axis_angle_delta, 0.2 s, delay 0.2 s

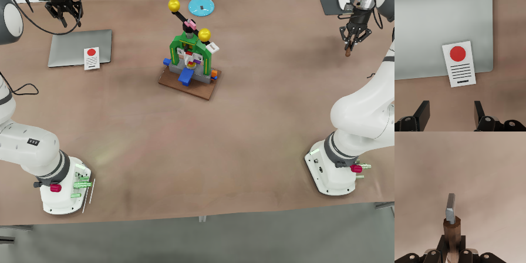R 508 -737 75, -46 4 -89, -32 -94 13, 18. L 592 495 218, -17 0 -99, -7 -100 1, 56. Camera -315 14 1057, 41 -2 -91, -6 -100 -1

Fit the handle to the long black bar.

right position: 0.6 11.0 4.1; rotation: -0.93 -0.25 0.26 24.9; gripper: 0.0
left position: 0.0 0.0 0.0; gripper: 5.7
